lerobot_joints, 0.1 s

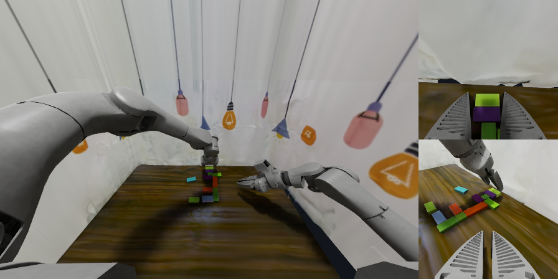R joints -79 -49 3 -128 29 -54 35, 363 -149 69, 51 57 -64, 75 -66 0, 15. L joints -31 10 132 -81 -157 -2 45, 547 21 44, 57 2 -82, 4 -100 0, 66. Base. Camera -122 25 585, 89 0 -45, 0 -100 1
{"right_j1.pos": -78.5, "right_j2.pos": -49.1, "right_j3.pos": 3.1, "right_j4.pos": -128.2, "right_j5.pos": 29.4, "right_j6.pos": -54.2, "right_j7.pos": 35.3, "right_grip.pos": 12, "left_j1.pos": -31.1, "left_j2.pos": 10.0, "left_j3.pos": 132.5, "left_j4.pos": -81.2, "left_j5.pos": -157.3, "left_j6.pos": -2.3, "left_j7.pos": 44.9, "left_grip.pos": 55, "forward.pos": 0.0, "left.pos": 0.0, "turn_left.pos": 0.0}

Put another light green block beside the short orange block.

{"right_j1.pos": -78.5, "right_j2.pos": -49.1, "right_j3.pos": 3.1, "right_j4.pos": -128.2, "right_j5.pos": 29.4, "right_j6.pos": -54.2, "right_j7.pos": 35.3, "right_grip.pos": 14, "left_j1.pos": -30.7, "left_j2.pos": 9.5, "left_j3.pos": 132.4, "left_j4.pos": -79.6, "left_j5.pos": -157.3, "left_j6.pos": -1.5, "left_j7.pos": 44.6, "left_grip.pos": 57, "forward.pos": -0.1, "left.pos": 0.3, "turn_left.pos": 0.0}
